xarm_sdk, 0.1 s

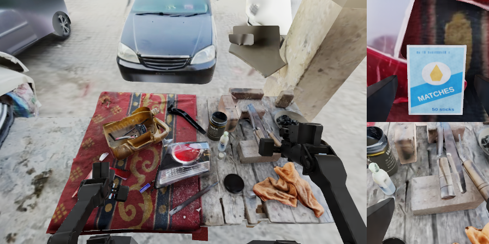R 349 -313 266, 75 0 -66, -1 -100 -1, 86. L 234 374 31, 37 23 -90, -2 -97 -25, 70. Camera -69 56 851, 66 -1 -75, 2 -100 3
right.set_servo_cartesian([349.3, -312.6, 265.6, -178.7, -48.4, -1.8])
right.set_gripper_position(850)
left.set_servo_cartesian([234.0, 374.1, 31.1, -164.3, -20.6, -6.9])
left.set_gripper_position(692)

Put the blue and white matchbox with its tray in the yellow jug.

right.set_servo_cartesian([349.3, -312.6, 265.7, -178.9, -48.5, -1.7])
left.set_servo_cartesian([234.0, 374.1, 30.9, -164.3, -20.6, -6.9])
left.set_gripper_position(688)
